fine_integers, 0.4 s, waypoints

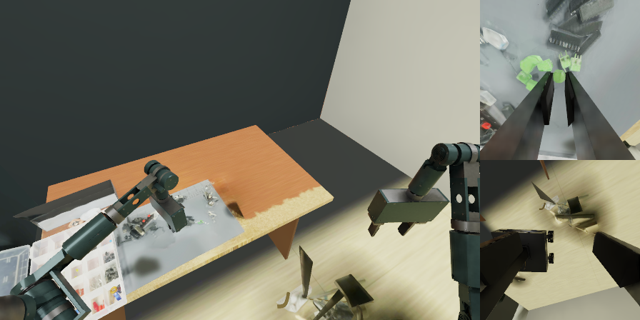R 472 -423 139, -1 -1 -100, 3 -100 1, 80. L 564 238 13, 0 0 -100, -69 -72 0, 12. Base. Camera 109 0 725, 75 0 -66, 0 -100 0
47200,-42301,13936,31340,412,-122,8000,56385,23849,1259,29091,-11760,-26,1173,0,0,0

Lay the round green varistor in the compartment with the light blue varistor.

47198,-42303,13936,31339,421,-121,8000,54843,33213,13990,29201,-11681,115,202,0,0,-2
